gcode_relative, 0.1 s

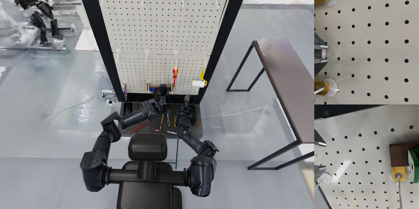R 632 -257 312, 87 -20 45, -47 -7 88, 31. L 655 -69 400, 98 -1 -20, -1 -100 1, 16. Camera -149 -43 1369, 55 1 -83, 3 -100 1

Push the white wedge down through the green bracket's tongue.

T1 G91 G1 X0.0 Y0.0 Z0.0 A0.0 B0.0 C0.0 S29.9
T2 G91 G1 X0.3 Y0.2 Z-3.0 A0.0 B0.0 C0.0 S0.0
